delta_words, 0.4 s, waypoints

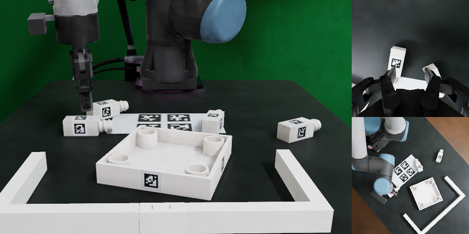R -169 209 745, 4 100 5, -24 -4 97, 55. Camera 270, 0 31 95, 100 -1 0

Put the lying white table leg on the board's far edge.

R right 17 away 64 tipaway 4 ccw 26 tipright 8 open 1
